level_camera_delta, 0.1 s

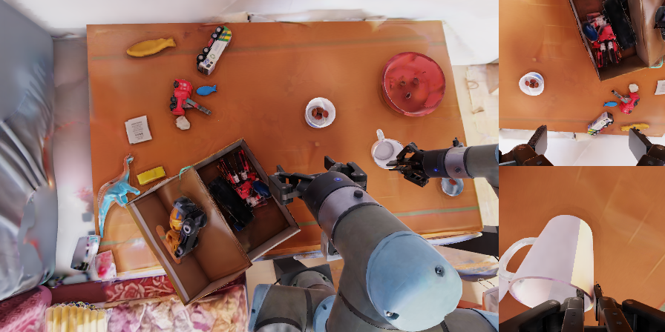R 510 848 110, -36 93 6, 45 23 -86, 12. L 145 533 68, -10 88 47, -98 -1 -17, 88. Camera 964, 9 99 12, 100 -9 0

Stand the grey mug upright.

R504498504488507517488
